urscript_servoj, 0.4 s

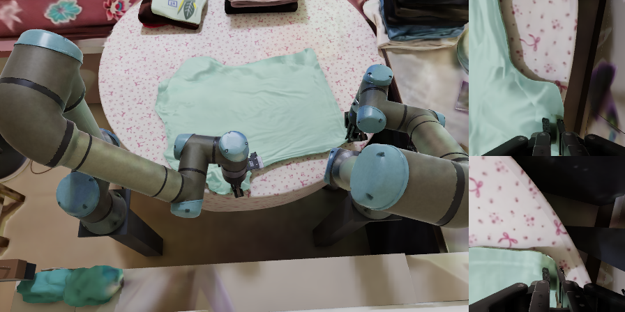R joints 71 -116 153 -120 -94 -120, 218 -413 51, -14 -2 -99, -97 -19 15, 11. L joints -10 -82 128 -137 -91 -200, 53 13 57, -3 -1 -100, -98 -19 3, 10. Camera -315 28 1122, 41 -2 -91, -5 -100 -1
servoj([1.2317, -2.0203, 2.6723, -2.1011, -1.6382, -2.0887]) # right
rq_move(224) # right
servoj([-0.1696, -1.4346, 2.2305, -2.3866, -1.5948, -3.4915]) # left
rq_move(227) # left

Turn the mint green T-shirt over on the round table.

servoj([1.2645, -2.0225, 2.5985, -1.9814, -1.6421, -2.0707]) # right
rq_move(255) # right
servoj([-0.1454, -1.5059, 2.2191, -2.3250, -1.6152, -3.4847]) # left
rq_move(255) # left
